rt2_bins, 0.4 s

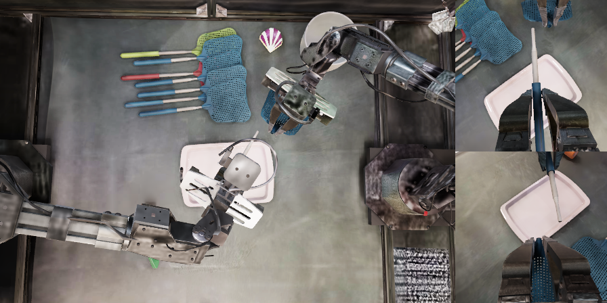R 118 -134 139, -59 38 -71, 55 84 -2, 8. L 27 -49 153, 53 -32 -79, -51 -86 1, 11. Camera 0 -9 854, 10 -4 -99, 1 -100 4

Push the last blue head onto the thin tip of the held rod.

0 142 128 132 131 133 137 255 131 123 128 129 128 128 255
